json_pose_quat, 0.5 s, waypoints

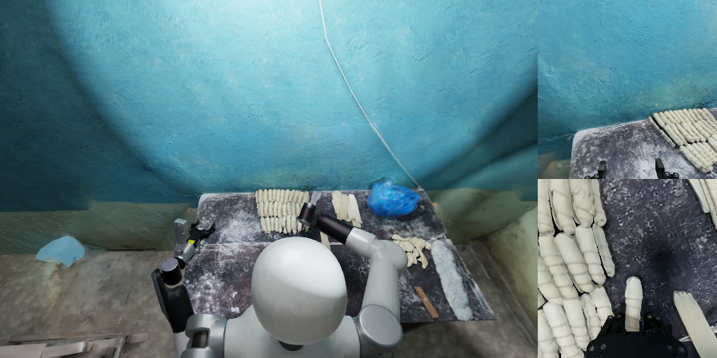R 546 -156 36, 33 -17 -93, -44 -90 1, 22. L 458 335 213, 92 -27 -28, -26 -96 5, 69. Camera -90 49 1144, 66 0 -76, -2 -100 -1
{"right": {"position": [0.546, -0.156, 0.036], "rotation": [0.046, 0.956, -0.224, 0.183], "gripper": 0.022}, "left": {"position": [0.458, 0.335, 0.213], "rotation": [0.100, 0.796, -0.092, 0.590], "gripper": 0.069}}

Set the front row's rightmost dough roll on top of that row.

{"right": {"position": [0.548, -0.153, 0.060], "rotation": [0.043, 0.956, -0.222, 0.186], "gripper": 0.019}}
